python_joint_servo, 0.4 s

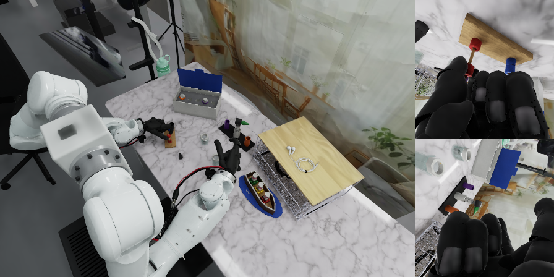R joints -109 -80 84 -114 -16 5 19, 408 -53 228, 25 95 21, -90 15 41, 57, tips -15 -110 196, 7 -171 202, 11 -119 114, 15 -111 103, 21 -115 96. L joints 134 -59 -88 -115 52 10 7, 311 235 67, 30 -57 -77, 88 47 0, 14, tips -21 143 198, -16 155 197, -11 118 119, -7 114 105, 2 117 92. Camera 42 -428 964, 37 47 -80, 79 -61 0
right.servo_j([-1.899, -1.398, 1.463, -1.996, -0.285, 0.096, 0.338])
right.gripper.move(0.057)
right.move_thumb(-0.015, -0.110, 0.196)
right.move_index(0.007, -0.171, 0.202)
right.move_middle(0.011, -0.119, 0.114)
right.move_ring(0.015, -0.111, 0.103)
right.move_little(0.021, -0.115, 0.096)
left.servo_j([2.335, -1.032, -1.529, -2.013, 0.911, 0.175, 0.121])
left.gripper.move(0.014)
left.move_thumb(-0.021, 0.143, 0.198)
left.move_index(-0.016, 0.155, 0.197)
left.move_middle(-0.011, 0.118, 0.119)
left.move_ring(-0.007, 0.114, 0.105)
left.move_little(0.002, 0.117, 0.092)

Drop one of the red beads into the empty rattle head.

right.gripper.move(0.060)
right.move_index(0.008, -0.171, 0.202)
left.servo_j([2.381, -1.011, -1.572, -2.138, 0.898, 0.223, 0.048])
left.gripper.move(0.000)
